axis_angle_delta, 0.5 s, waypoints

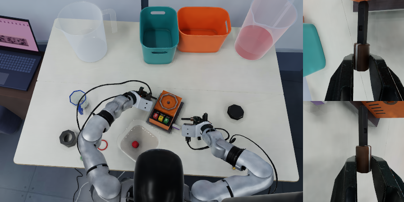R 320 -160 68, 65 26 -72, 72 9 69, 15. L 429 59 61, 55 -48 -69, -66 26 -71, 15. Camera -16 21 990, 41 1 -91, 5 -100 1

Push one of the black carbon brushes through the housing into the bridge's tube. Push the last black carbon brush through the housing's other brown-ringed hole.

right position: 1.4 -0.3 -0.6; rotation: 0.33 -0.14 -0.93 23.9; gripper: 0.0
left rotation: -0.86 -0.37 -0.34 0.2; gripper: 0.0
